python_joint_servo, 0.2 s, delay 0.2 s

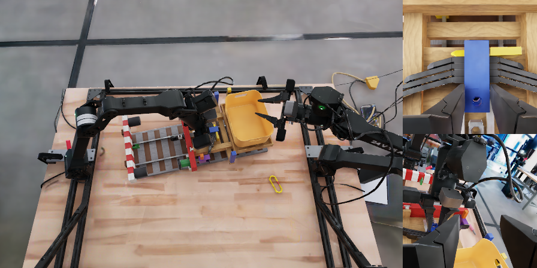R joints -30 39 35 -7 -12 -27, 115 -187 291, 29 94 -18, 89 -20 41, 35. L joints 15 121 100 -48 2 4, 128 -17 109, 7 -38 -92, -98 -20 1, 22. Camera -315 -10 1017, 43 1 -90, -1 -100 -1
right.servo_j([-0.520, 0.686, 0.617, -0.130, -0.203, -0.467])
right.gripper.move(0.035)
left.servo_j([0.266, 2.115, 1.748, -0.831, 0.032, 0.073])
left.gripper.move(0.022)

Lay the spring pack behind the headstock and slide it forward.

right.gripper.move(0.036)
left.servo_j([0.268, 2.081, 1.694, -0.815, 0.034, 0.076])
left.gripper.move(0.000)
